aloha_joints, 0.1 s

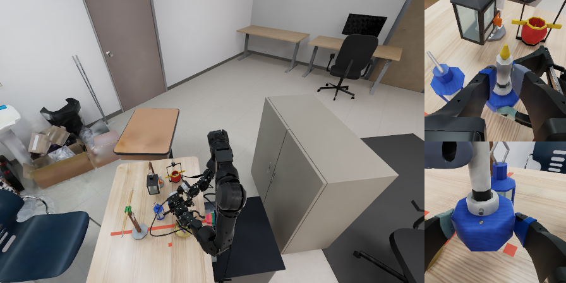R joints -4 23 -42 58 24 -3 57, 262 -88 89, 89 45 -8, 45 -89 -2, 60. L joints -20 -26 61 85 -26 -13 0, 263 -78 154, 39 -86 -33, -90 -43 3, 15. Camera 123 560 1116, -10 -74 -66, -99 13 0
[-0.345, -0.446, 1.059, 1.487, -0.453, -0.218, -0.009, 0.15, -0.073, 0.396, -0.737, 1.011, 0.422, -0.052, 0.989, 0.60]

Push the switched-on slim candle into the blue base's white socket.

[-0.342, -0.440, 1.064, 1.471, -0.439, -0.206, -0.021, 0.00, -0.073, 0.396, -0.738, 1.011, 0.421, -0.052, 0.987, 0.48]
